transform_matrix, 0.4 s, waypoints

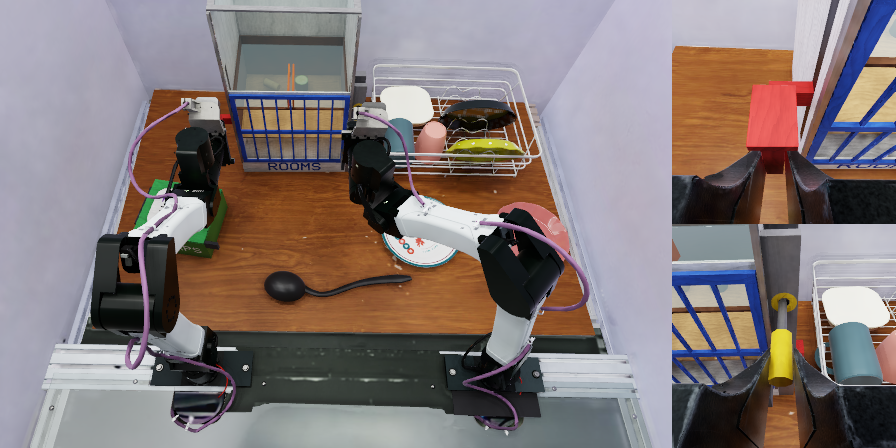R 452 -4 238, 100 3 0, 3 -100 -1, 16. L 468 303 177, 98 3 -19, 4 -100 0, 12. Camera -168 68 934, 49 -3 -87, 1 -100 5
right matrix: -0.005 0.028 1.000 0.452 -0.008 -1.000 0.028 -0.004 1.000 -0.007 0.005 0.238; gripper: 0.016
left matrix: 0.186 0.036 0.982 0.468 0.008 -0.999 0.035 0.303 0.982 0.001 -0.187 0.177; gripper: 0.012

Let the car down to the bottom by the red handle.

right matrix: -0.005 0.032 0.999 0.463 -0.009 -0.999 0.032 -0.004 1.000 -0.008 0.006 0.238; gripper: 0.000
left matrix: 0.171 0.033 0.985 0.464 0.007 -0.999 0.032 0.306 0.985 0.001 -0.171 0.119; gripper: 0.000
